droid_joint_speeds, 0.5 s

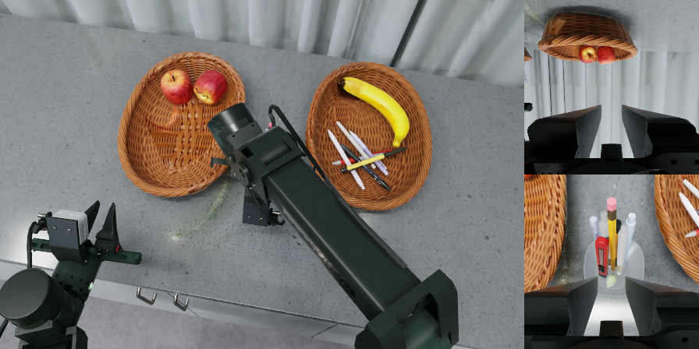R joints 40 126 112 -56 18 -141, 419 44 118, 45 -2 -89, -2 -100 1, 29. L joints 20 38 8 18 20 5, 284 292 159, 98 -1 -19, 0 100 -1, 24. Camera 93 10 775, 42 5 -90, 14 -99 1

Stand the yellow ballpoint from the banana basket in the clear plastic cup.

[-0.24, 0.06, 0.27, -0.38, -0.08, 0.36, 0.65, 0.00, 0.00, 0.00, 0.00, 0.00, 0.00, 0.70]
